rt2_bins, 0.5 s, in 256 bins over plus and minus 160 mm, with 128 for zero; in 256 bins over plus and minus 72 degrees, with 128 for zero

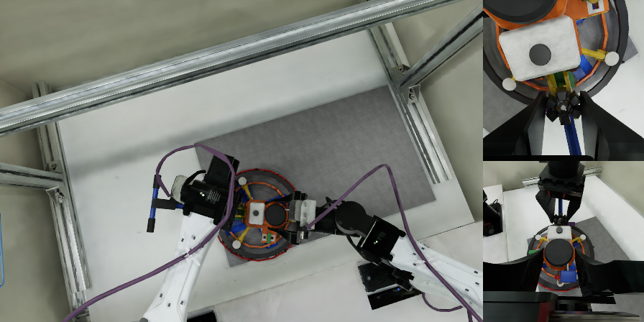R 232 -13 151, 38 89 -27, 92 -38 3, 62. L 270 85 131, 1 0 -100, -81 59 0, 40. Camera 233 70 956, 18 -5 -98, -28 -96 0

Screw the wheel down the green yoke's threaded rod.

0 128 128 128 128 128 128 192 127 128 127 129 127 96 255
